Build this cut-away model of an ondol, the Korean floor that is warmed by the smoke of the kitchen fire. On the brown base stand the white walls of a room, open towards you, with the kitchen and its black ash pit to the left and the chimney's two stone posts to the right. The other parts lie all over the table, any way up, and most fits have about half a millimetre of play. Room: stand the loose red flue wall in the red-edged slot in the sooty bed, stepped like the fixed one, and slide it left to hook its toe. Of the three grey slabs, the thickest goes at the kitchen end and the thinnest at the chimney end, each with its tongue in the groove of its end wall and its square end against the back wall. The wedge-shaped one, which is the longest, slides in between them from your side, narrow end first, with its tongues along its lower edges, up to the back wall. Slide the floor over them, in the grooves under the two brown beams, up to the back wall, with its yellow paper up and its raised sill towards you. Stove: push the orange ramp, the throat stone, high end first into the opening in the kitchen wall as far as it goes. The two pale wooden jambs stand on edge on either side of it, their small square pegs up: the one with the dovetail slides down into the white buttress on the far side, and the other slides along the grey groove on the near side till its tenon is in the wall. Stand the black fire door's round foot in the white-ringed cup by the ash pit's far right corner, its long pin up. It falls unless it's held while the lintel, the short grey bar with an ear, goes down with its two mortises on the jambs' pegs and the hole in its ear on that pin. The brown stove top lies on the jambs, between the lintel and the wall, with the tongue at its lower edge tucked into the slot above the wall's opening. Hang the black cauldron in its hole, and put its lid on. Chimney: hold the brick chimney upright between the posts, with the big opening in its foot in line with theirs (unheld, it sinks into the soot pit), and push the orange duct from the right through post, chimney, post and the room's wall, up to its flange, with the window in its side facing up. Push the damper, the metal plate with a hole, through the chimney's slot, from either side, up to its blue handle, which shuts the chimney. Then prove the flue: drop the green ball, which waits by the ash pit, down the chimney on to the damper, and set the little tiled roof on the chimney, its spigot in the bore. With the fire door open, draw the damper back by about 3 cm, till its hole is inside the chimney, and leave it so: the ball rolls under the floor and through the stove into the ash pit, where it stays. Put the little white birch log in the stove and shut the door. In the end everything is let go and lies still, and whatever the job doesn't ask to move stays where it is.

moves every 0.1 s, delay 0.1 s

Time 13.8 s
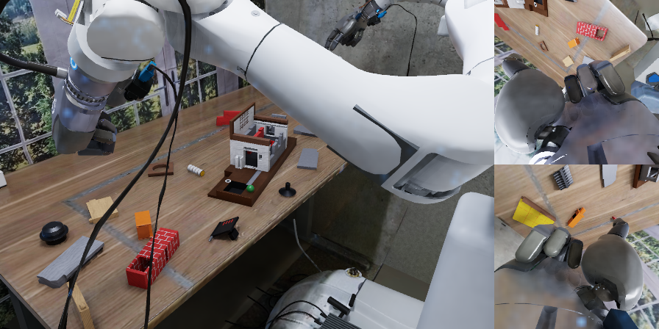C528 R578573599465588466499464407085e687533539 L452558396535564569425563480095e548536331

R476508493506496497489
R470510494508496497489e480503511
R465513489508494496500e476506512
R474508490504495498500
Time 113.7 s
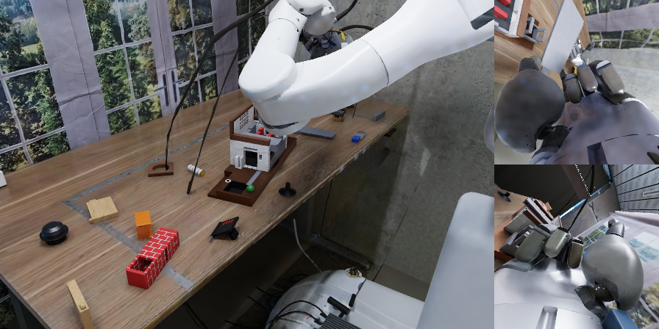C528 R528576558463452421547417529067e639547546 L547570513452579538545484588043e514544393

R507498497517497494500 L500521482484494499490e499499514
R506499495515497494500 L490527489488495500490e502503507
R505497496514498495500 L485530495493497500490
R503497496512498496500 L484531496494498500490
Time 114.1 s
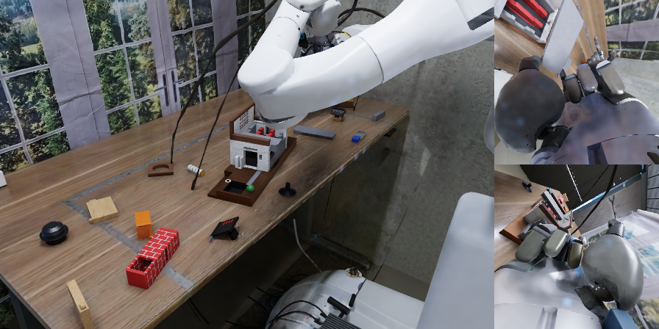C528 R530576556462474411539408511067e646542549 L545579508450584522539499592043e514544395

R504498496511498496500 L484533498496499499490
R504499496511499496500 L482533501
R504498497512499496500 L481534501
R505501495514498495500 L483535502
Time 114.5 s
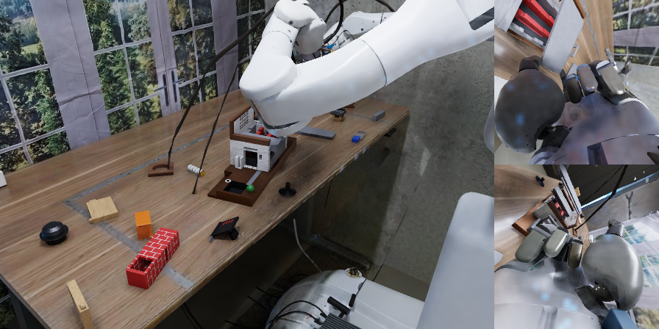C528 R532576555463491408533406496067e651537551 L538591508450585519538501593043e516546394

R506502493516497494500 L485537502
R508504490516497494500 L491534501
R509508487515498495500 L497530500
R510515488509499497500 L501517500
